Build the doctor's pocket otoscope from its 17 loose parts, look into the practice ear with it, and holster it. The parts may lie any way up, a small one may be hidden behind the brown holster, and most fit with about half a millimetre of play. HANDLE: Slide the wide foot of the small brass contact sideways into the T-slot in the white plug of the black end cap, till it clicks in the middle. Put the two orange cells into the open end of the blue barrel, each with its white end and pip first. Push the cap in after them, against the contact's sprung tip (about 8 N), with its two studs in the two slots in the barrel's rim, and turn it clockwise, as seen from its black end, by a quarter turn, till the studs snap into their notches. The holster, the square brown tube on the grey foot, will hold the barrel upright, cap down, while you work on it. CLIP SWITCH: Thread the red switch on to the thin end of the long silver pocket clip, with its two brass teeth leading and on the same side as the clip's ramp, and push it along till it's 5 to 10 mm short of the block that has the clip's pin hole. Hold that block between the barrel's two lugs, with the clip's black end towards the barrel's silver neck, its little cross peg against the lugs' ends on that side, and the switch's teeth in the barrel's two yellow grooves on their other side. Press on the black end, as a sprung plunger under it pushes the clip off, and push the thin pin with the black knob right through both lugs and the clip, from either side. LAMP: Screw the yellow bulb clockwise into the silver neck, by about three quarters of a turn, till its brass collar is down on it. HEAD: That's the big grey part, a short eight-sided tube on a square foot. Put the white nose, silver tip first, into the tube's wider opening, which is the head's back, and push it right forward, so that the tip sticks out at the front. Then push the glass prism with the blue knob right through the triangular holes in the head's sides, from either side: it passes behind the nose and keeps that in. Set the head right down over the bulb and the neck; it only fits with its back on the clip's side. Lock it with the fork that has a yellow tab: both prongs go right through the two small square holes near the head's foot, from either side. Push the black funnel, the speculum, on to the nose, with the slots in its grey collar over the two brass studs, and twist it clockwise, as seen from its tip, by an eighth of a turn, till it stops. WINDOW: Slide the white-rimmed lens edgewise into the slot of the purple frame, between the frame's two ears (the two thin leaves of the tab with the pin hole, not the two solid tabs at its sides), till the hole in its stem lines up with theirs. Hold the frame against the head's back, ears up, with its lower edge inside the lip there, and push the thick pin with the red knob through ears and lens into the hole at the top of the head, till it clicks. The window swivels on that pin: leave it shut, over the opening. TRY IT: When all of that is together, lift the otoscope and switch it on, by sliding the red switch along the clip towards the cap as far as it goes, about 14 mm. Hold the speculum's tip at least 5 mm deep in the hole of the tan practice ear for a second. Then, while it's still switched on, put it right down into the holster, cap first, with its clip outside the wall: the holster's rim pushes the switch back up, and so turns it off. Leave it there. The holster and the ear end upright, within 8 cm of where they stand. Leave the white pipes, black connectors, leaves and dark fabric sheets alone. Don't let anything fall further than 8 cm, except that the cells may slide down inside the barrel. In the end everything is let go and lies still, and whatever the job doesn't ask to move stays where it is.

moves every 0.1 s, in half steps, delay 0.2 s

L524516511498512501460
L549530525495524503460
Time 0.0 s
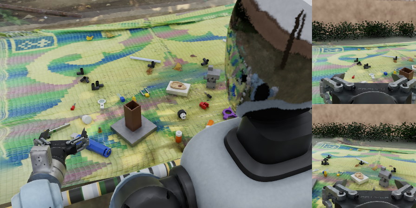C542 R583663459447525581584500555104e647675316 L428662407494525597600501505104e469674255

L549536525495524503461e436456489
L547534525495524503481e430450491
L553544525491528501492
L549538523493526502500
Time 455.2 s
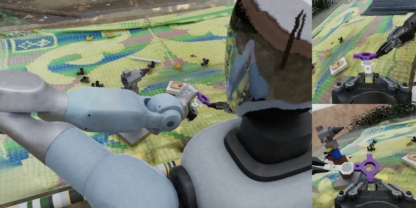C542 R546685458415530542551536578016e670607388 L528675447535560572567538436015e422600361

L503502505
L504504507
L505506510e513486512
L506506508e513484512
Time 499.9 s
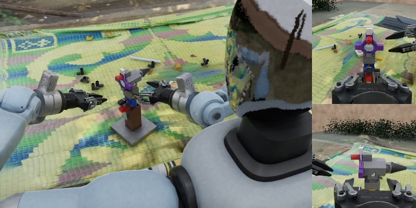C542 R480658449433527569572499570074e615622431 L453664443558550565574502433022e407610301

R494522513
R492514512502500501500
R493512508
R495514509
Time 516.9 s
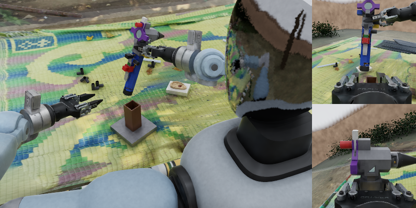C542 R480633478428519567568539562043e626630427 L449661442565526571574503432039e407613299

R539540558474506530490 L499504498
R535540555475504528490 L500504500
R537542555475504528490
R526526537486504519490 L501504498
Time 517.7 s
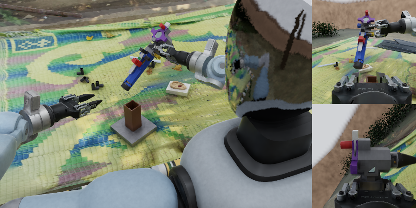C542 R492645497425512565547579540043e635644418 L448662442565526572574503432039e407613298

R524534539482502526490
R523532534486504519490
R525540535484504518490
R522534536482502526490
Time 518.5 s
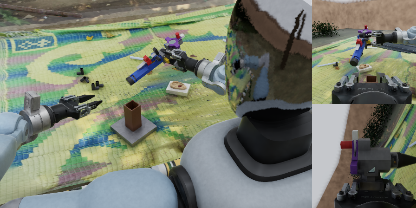C542 R502660512425507565525595518043e635653412 L448662442565526571574502432039e407613298

R525548533486504517490
R520546531485502521490
R522554532483502520490
R517534520490502512490
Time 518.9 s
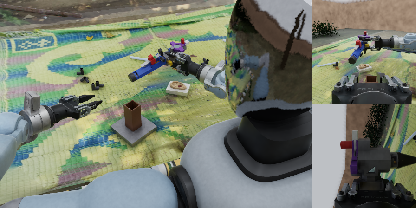C542 R507668518425504566511599507043e632660410 L448662442565526571574502432039e407613298

R510526509496500507490
R501524502498500508490
R501532502496500507490e485524489
R502528501496500505490e486520490
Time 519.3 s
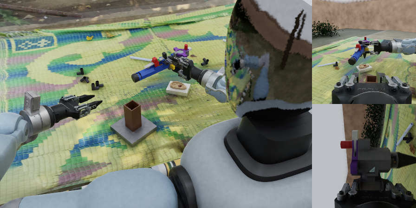C542 R510676522426503567505600501043e630663409 L448662442565526571574502432039e407613298

R503516503
R501510502
R498510499498498506490
R499512498498498506490
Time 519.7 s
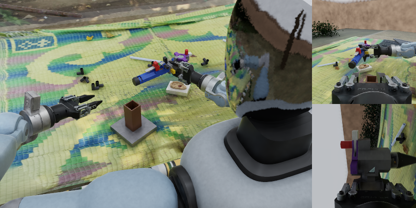C542 R510682523426503567504600499043e628666408 L448662442565526571574502432039e407613298

R501512498
R501512498
R497506497
R495502494
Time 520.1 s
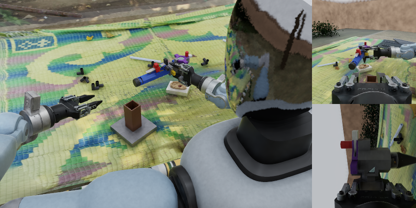C542 R511685524426503567503600499043e626667408 L448662442565526571574502432039e407613298

R495496494
R495496494
R495496494
R495496494
R495496494
R495496494
R497498495
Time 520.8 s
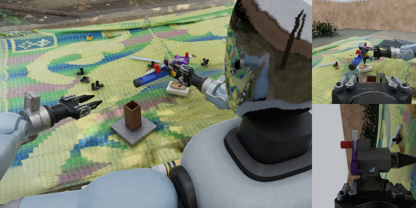C542 R511686524426503567502600499043e626667408 L448662442565526571574502432039e407613298

R497498497
R499498498
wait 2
R499504498
R499508498
R501516498
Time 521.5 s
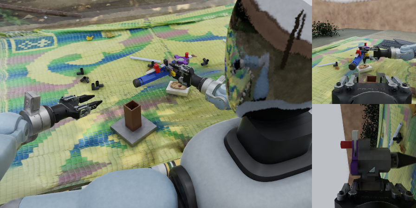C542 R511685524426502567501600499043e626667408 L448662442565526571574502432039e407613298

R502518499
R502516499
R502516499
R500512500
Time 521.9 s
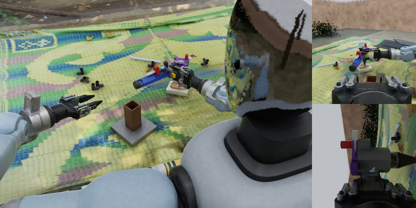C542 R511688524426502567501600499043e625668407 L448662442565526571574502432039e407613298

R500512500
R500510500
R500510500
R500512500
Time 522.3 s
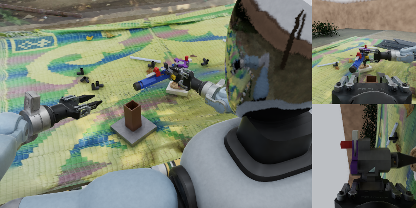C542 R511690524426502567501600499043e625668407 L448662442565526571574502432039e407613298

R500510500
R501510498
R501510498
R500510500
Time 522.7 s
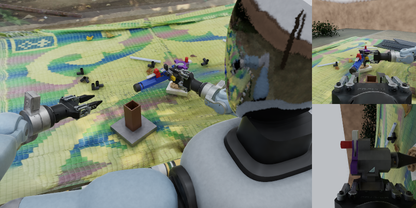C542 R511692524426502567501600499043e624669407 L448662442565526571574502432039e407613298

R500510500
R500510500
R501510498
R501508498
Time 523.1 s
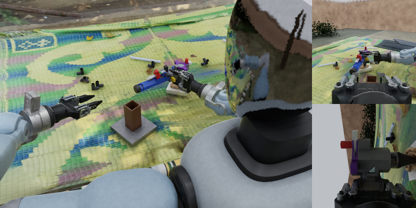C542 R511693524426502567501600499043e624669407 L448662442565526571574502432039e407613298

R500504500
R498502499
hold
hold
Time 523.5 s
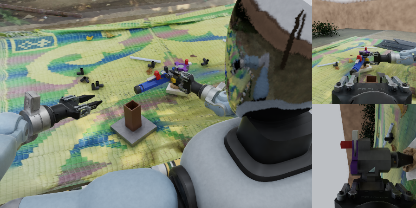C542 R511694524426502567501600499043e623670407 L448662442565526571574502432039e407613298

hold
hold
hold
hold
hold
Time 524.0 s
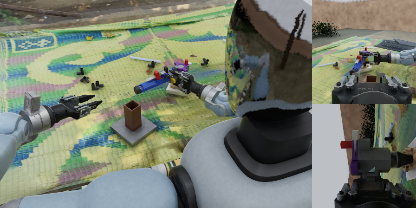C542 R511694524426502567501600499043e623670407 L448662442565526571574502432039e407613298

hold
hold
hold
hold
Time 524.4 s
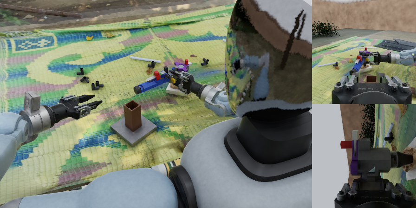C542 R511694524426502567501600499043e623670407 L448662442565526571574502432039e407613298

hold
hold
hold
hold
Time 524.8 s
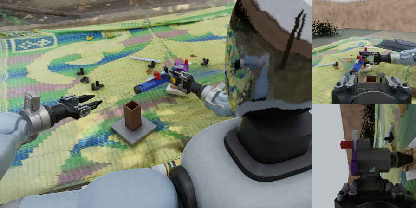C542 R511694524426502567501600499043e623670407 L448662442565526571574502432039e407613298

hold
R497470497501500496490 L501502498501500502500
R494440492504500495490 L503506497
R491414489506498495490 L506508495501500502500
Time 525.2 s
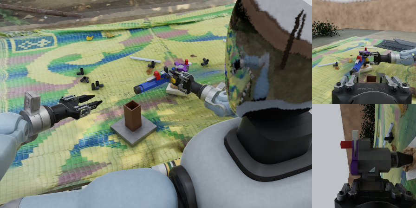C542 R511694523426503567502600498043e624669407 L448662441565527571574503432039e407613298

R492436493 L506508495
R490442486509498492490e513492498 L506506495499498502500
R484446476513498485490e518490497 L506506495
R479428466515498486490 L509508492499500502500
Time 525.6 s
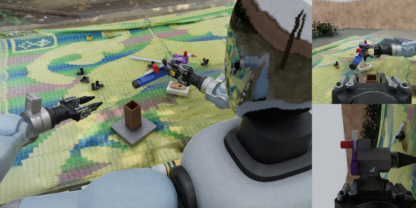C542 R510683522425503566505600501043e628666408 L448664441564527572574505432039e407613298

R486450479509498490490 L506506495
R481452473512498489490 L506506495501500502500
R481456467517498480490 L506508494501498504500
R476448463516496482490 L507510492
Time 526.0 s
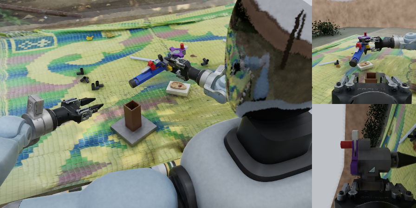C542 R506673516425506566516598510043e631663408 L449665440563528573574506433039e408613296

R472440462518496482490 L509508492501500502500
R472444460520498477490 L508510494
R477452466516498482490 L506510494499500502500
R476446463518496482490e500488508 L506510494499498504500
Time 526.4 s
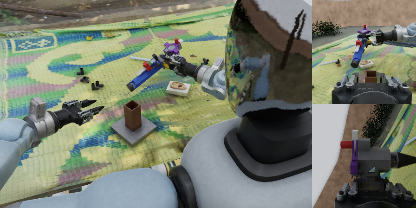C542 R501664509425510565531593522043e634659410 L449666439561529573575509434039e408613295

R476450461520498477490e499486510 L506510494501498504500
R480452469515498484490 L508506494
R477446466517496484490 L508508494501500502500
R478456464520498477490 L507510492501498504500
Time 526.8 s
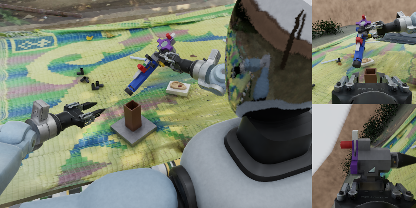C542 R495656501424513564543584533043e634655412 L450668438560530574575511435039e408613294

R478460468516498482490 L509508492
R476456463518496482490 L509508492499500502500
R476458461520498475490 L509512492501500504500
R478462468515498484490e483490514 L506510494
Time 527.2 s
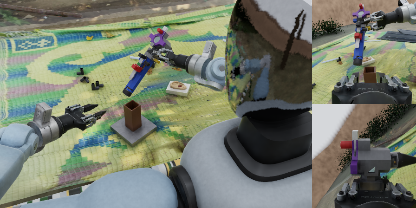C542 R490649493425517564554572544043e633651416 L451670437559531575575513436039e409614292

R475456465517498484490e479492514 L508508494499500502500
R478464464520500477490 L506510494501498504500
R480464471515498486490 L506508494
R479462466517496484490 L509508492
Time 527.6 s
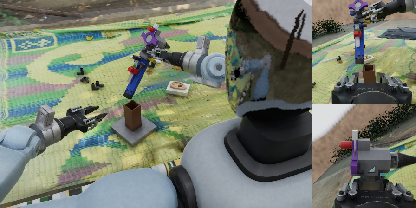C542 R485643486427521565563556553043e629647419 L451671436557533575576515436039e409614291

R480468464523500474490 L509510492501498502500
R480468471517498484490 L506508494
R476466468517498486490 L509508492499500502500
R480474469522500475490 L508510494501500504500
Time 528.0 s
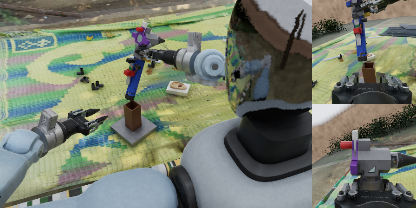C542 R480637477428524565568540561043e624642424 L452673435555533576576517437039e409614290

R480472471515498484490 L506508494
R483474474514500488490e469492513 L508506494499500502500
R487486479516502482490e465494512 L506506494501498502500
R482480471515498484490 L508508494
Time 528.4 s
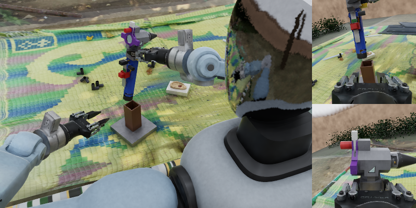C542 R475633470429526566571523567043e617638428 L453675434554534577576519438039e409614289

R489490482514500488490 L508508494499500502500
R495504494511502491490 L506506495
R495514494508502494490 L504504495
R499508498507504496490 L503504497
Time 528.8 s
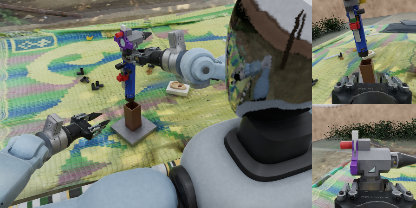C542 R471633464431527567571509570043e611637430 L454676433553535577576521438039e410614288

R501506498506504495490 L505502497501500502500
R500504500506502495490 L505502497
R500502500506502495490 L505502497
R502502501506502495490 L503504497
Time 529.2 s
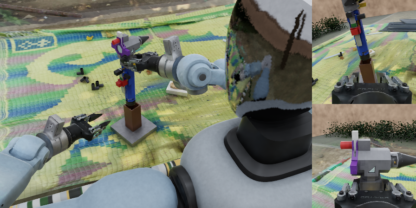C542 R469636462432528568571503570043e609637430 L454676433553535577576522439039e410614288

R503500503 L502502499
R504496507
R505492510e499490502
R507492511e501488502
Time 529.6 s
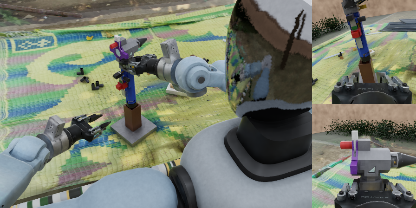C542 R468638460432529567570500571043e608636430 L454677433553535577576522439039e410614288

R509492513
R507494511
R505496510
R507494511
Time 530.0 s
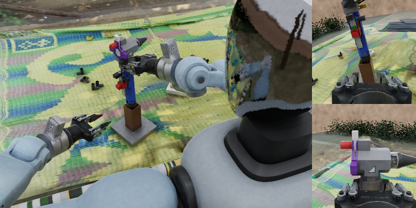C542 R468638460432529568570499571043e608635431 L454677433553535577576522439039e410614288

R507494511
R510496516503506503490
R515498519505506504490
R517502520505506504490
R512502514503506503490
R508498509
R506496508
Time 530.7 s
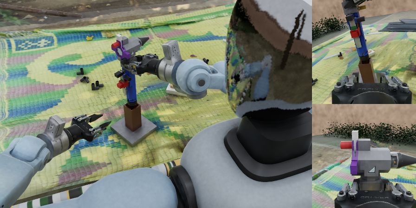C542 R470638462433526569572499570043e610636430 L454677433553535577576522439039e410614288

R506496508
R507496511
R507496511
R507496511
R507496511
R507498511
R507500511
R506504508
R506502508
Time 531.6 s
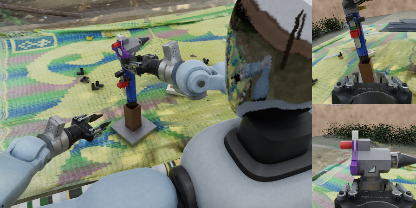C542 R470638462433525570572499569043e609636430 L454677433553535577576522439039e410614288

R506502508
R506502508
R506504508
R504502507
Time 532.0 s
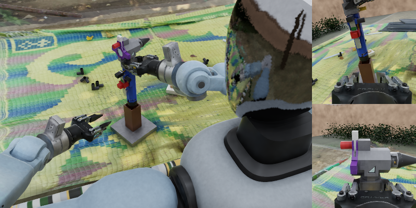C542 R470638462433525570572499569043e610636430 L454677433553535577576522439039e410614288

R505504506
R505504506
R505510506
R504514507
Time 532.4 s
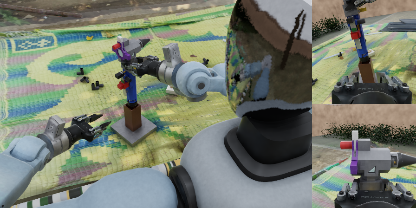C542 R470639462433525570572499569043e610637430 L454677433553535577576522439039e410614288

R504520507
R506520508
R506520508
R506520508
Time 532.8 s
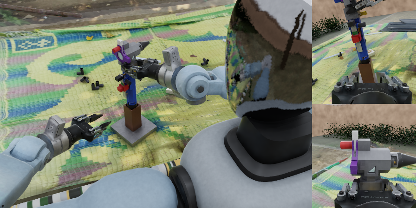C542 R470642462433525570572499569043e610638430 L454677433553535577576522439039e410614288

R506520508
R506520508
R506520508
R506520508
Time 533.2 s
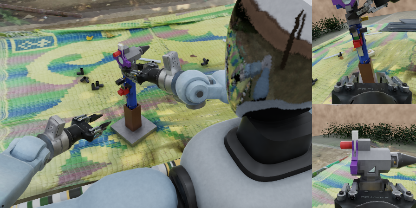C542 R470646462433525570572499569043e611640429 L454677433553535577576522439039e410614288

R506520508
R506518508e502520492
R506520508e503520490
R506518508
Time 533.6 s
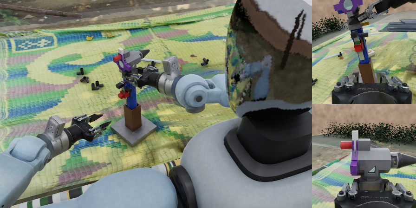C542 R470650462433525570572499569043e611641428 L454677433553535577576522439039e410614288

R504516507
R504520507
R506520508
R506520508
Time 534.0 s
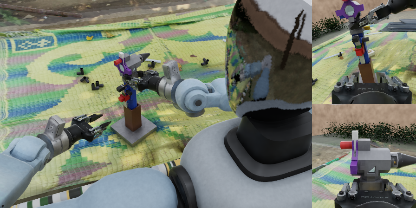C542 R470654462433525570572499569043e611644427 L454677433553535577576522439039e410614288

R506520508
R506520508
R506518508
R506520508
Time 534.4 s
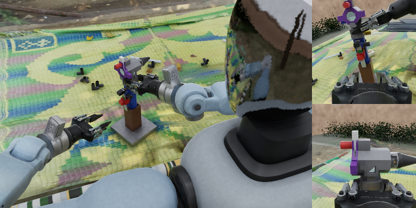C542 R470658462433525570572499569043e612646426 L454677433553535577576522439039e410614288

R506524506
R506526506e503520490
R506520508e503520490
R505518510
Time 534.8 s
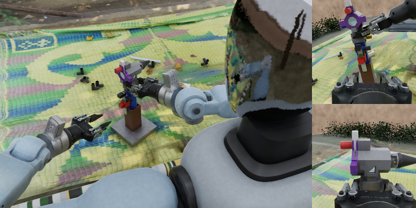C542 R470662462433525570572499569043e612647426 L454677433553535577576522439039e410614288

R505516510
R506520508
R506524506
R506522508
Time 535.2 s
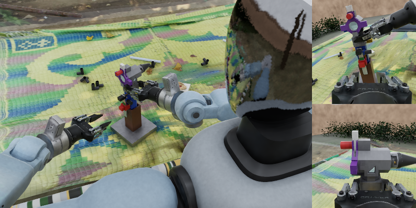C542 R470665462433525570572499569043e612650424 L454677433553535577576522439039e410614288

R506520508
R506522508
R506520508
R506520508
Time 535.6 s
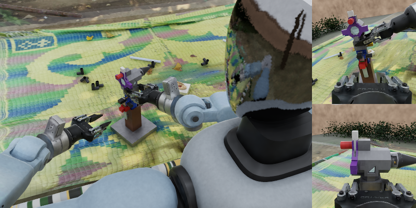C542 R470668462433525570572499569043e612651424 L454677433553535577576522439039e410614288

R506524506
R506526506
R506526506
R508526507
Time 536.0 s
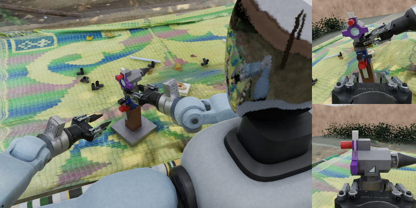C542 R470669462433523570572499569043e612652424 L454677433553535577576522439039e410614288

R509524505
R509524505
R509524505
R509524505
R509524505
R509524505
R508512509499502498490
R507500511500500500490
R507502511
R507502511
R507502511
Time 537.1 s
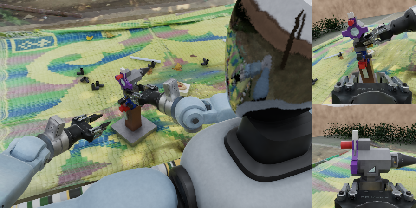C542 R470669462432523569571500570043e613652423 L454677433553535577576522439039e410614288

R507502511
R507502511
R507502511
R507502511
R507502511
R509502505501504498522
R513502500501504498522
R510502501500502500519
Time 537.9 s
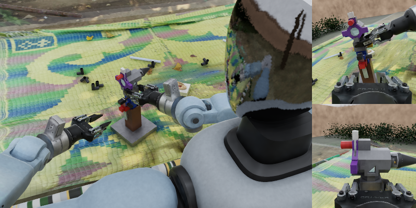C542 R470669462432523569571500570043e613651423 L454677432553535577576522439039e410614288

R508510500498502499506
R508514502
R506514502
R506514502
